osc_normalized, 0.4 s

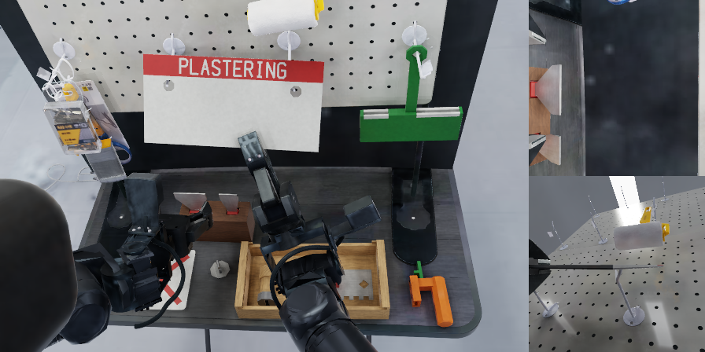R 515 -76 339, 55 33 77, 80 6 -60, 3. L 554 78 136, 89 -4 -45, -4 -100 0, 83. Camera 9 -202 883, 63 14 -76, 8 -99 -12

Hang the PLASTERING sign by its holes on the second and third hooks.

[0.130, 0.034, -0.043, -0.060, 0.004, 0.018, 1.00, 0.000, 0.000, 0.000, 0.000, 0.000, 0.000, -0.56]
